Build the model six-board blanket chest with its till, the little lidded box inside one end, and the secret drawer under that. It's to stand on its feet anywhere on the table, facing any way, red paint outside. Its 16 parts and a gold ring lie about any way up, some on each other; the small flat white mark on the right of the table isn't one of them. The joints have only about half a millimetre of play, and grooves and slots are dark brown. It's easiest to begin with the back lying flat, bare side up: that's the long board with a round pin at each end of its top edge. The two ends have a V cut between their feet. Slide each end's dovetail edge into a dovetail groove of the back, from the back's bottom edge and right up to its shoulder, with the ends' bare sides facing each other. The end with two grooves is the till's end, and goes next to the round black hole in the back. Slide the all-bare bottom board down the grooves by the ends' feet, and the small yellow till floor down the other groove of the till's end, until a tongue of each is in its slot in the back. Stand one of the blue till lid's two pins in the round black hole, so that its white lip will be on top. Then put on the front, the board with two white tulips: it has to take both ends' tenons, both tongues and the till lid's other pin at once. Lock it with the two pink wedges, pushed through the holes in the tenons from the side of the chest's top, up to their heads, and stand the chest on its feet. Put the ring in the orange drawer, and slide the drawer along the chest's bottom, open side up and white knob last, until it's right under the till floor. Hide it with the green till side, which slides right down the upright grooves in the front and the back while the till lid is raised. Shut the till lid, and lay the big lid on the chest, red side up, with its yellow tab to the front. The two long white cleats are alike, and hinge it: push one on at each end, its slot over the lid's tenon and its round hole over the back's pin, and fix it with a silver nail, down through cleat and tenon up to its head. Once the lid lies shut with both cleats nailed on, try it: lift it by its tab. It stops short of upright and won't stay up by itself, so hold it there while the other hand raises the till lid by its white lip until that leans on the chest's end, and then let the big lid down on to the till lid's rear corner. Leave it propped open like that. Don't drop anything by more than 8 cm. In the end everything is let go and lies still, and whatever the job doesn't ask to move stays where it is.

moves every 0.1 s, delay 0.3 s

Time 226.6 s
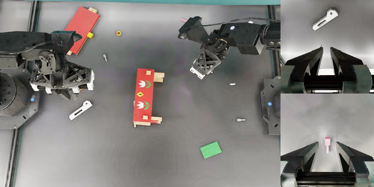C576 R555700323500600500565500576031 L450672290502596473600498500012

R500508500
R501505500
hold
hold
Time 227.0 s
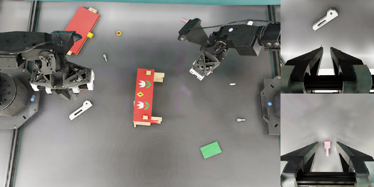C576 R555702323500600500565500576031 L450672290502596473600498500012

hold
R500501499500499499469
R500501499500499499469
R500500499500500499483
